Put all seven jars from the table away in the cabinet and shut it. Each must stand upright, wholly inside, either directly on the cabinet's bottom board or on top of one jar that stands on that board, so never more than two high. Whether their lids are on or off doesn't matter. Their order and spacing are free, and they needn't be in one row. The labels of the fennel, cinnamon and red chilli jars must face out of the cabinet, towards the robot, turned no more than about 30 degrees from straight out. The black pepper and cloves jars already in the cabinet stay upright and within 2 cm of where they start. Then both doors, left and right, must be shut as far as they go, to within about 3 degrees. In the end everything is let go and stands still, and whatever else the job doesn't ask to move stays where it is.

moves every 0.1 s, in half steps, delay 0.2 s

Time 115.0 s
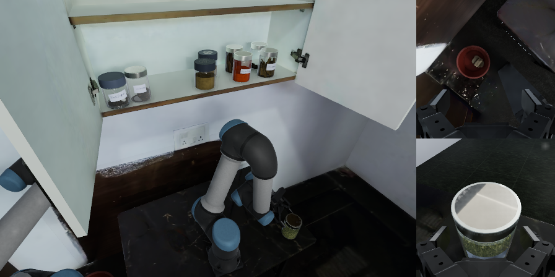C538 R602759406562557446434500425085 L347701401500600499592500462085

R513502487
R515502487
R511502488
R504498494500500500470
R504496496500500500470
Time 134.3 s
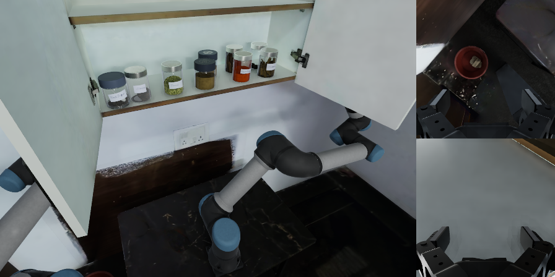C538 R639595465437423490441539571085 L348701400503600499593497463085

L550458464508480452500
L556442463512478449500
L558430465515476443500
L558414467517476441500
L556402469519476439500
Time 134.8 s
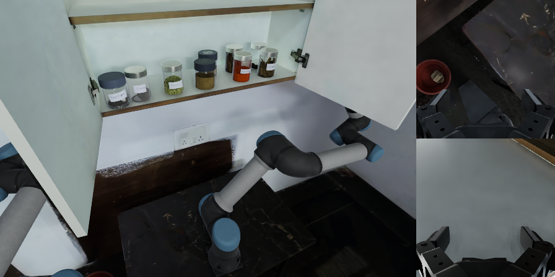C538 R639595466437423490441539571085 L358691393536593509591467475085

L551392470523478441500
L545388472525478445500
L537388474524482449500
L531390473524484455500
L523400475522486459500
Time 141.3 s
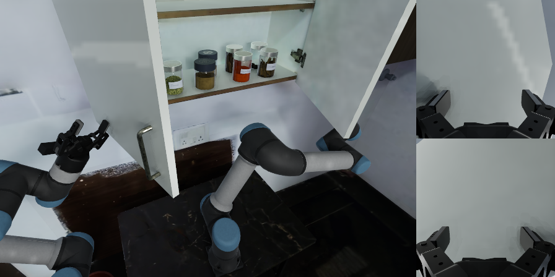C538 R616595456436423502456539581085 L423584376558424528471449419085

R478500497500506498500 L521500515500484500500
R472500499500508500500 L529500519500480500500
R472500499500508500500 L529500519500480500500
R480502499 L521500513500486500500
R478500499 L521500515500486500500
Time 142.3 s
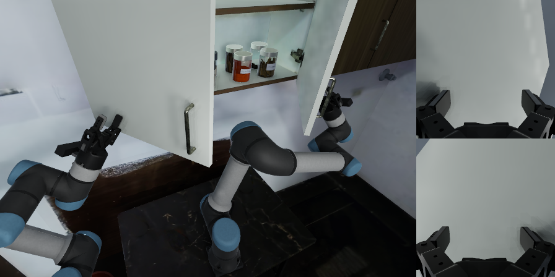C538 R604595456436423508464539585085 L433583384548423542494449414085

R478502507500506498500 L519502519498486500500
R472502509500508498500 L523502527500480500500
R470502509500508500500 L525500527500480500500
R480500507 L517500519500486500500
R480500509500504500500 L515500521500486500500
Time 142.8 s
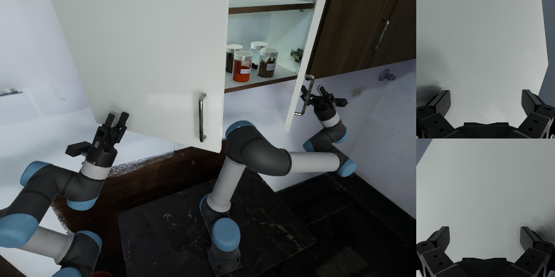C538 R599595457437423511467539586085 L437584388543423548504449414085

R479500511500504500500 L513500523500484500500
R471500513500506500500 L519500531500478500500
R471500513500508500500 L517500529500480500500
R480500509 L511498523500486500500
R481500511500506500500 L509498522500486500500
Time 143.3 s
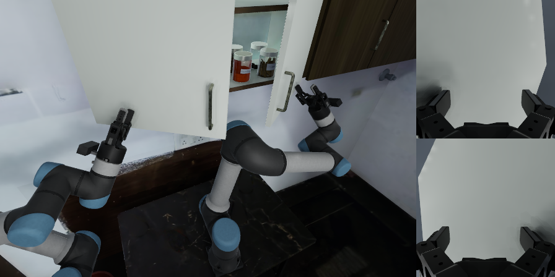C538 R594595459437423513470539587085 L441584393537423553515449415085

R481500513 L509498526500484498500
R475500517500506500500 L512498533500480498500
R475502517500506500500 L510496533500480498500
R483502513500506500500 L507496522498486500500
R483502513500506500500 L505498524500484500500
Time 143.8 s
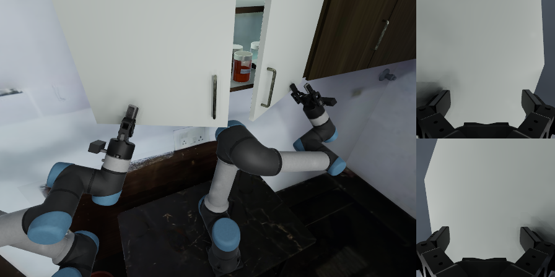C538 R589595462438423516474539588085 L443584399530423557525449418085

R483500517 L505498526500484500500
R477500521500506498500 L506498534500478500500
R479500521500506500500 L506496534500480498500
R485500513500506500500 L505496524500486498500
R485500515500506500500 L503498524500486498500
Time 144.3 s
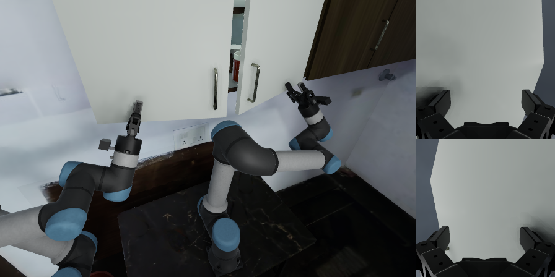C538 R585595465438423518478539589085 L445584405522423560536449422085

R485500519500506500500 L501498526498484500500
R481502525500508500500 L500498534500478500500
R481502525500506500500 L500496534500480500500
R487502517 L499496524500486498500
R491502514500504500500 L499496520500490498500
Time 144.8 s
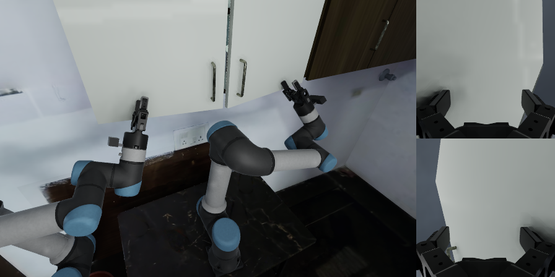C538 R581595469439423521482539590085 L446584411514423563546449427085

R493502514 L497498518500490498500
R491500518 L497498522500488500500
R491500520500502500500 L495498522500490500500
R495500512 L495496516
R500502506 L496496508
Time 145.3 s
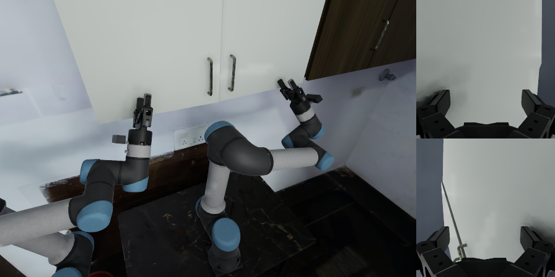C538 R578595473440423523484539591085 L446584415508423564552449432085

L496496502
L498498502
R506494492 L500490492
R509486484 L505482484
R513480477 L507476476
R513478475 L509476476
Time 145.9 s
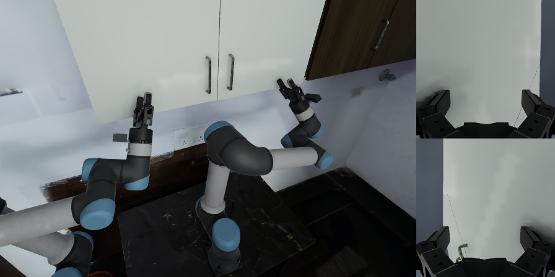C538 R578594473440423523485539591085 L446583416507423564554449433085

R513478475 L507476474
R511478475 L509476474
R511478475 L507476474
R513476473 L507476476
R509484480 L503482484
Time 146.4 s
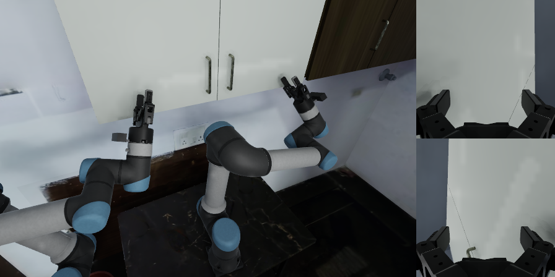C538 R580590468440423523485539591085 L449579410507423564554449433085

R506490490 L500490492
R502498498 L498496498
R502498498 L498496498
hold
hold
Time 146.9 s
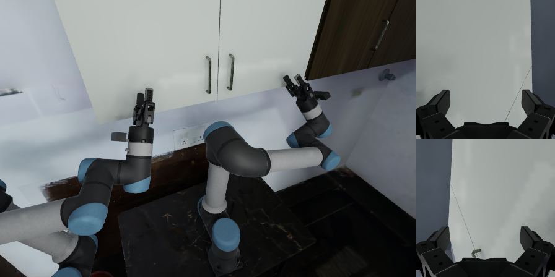C538 R581588466440423523485539591085 L450577408507423564554449433085

hold
hold
hold
hold
hold
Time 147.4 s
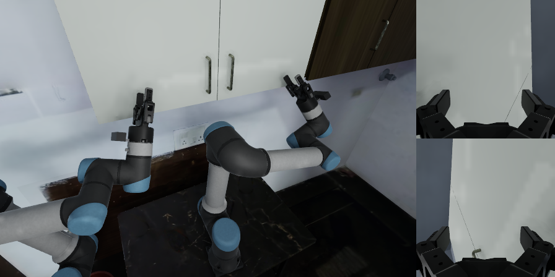C538 R582588466440423523485539591085 L450576408507423564553449433085

hold
hold
hold
hold
hold
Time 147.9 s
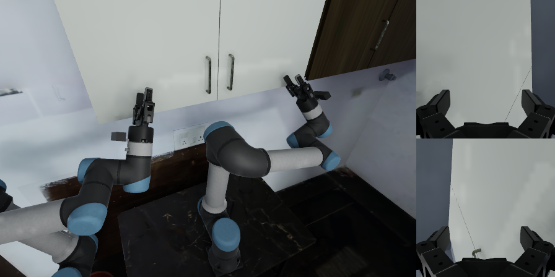C538 R582588465440423523485539591085 L450576408507423564553449433085

hold
hold
hold
hold
hold
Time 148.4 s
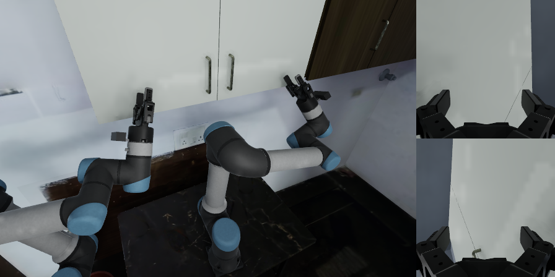C538 R582588465440423523485539591085 L450576408507423564553449433085

done
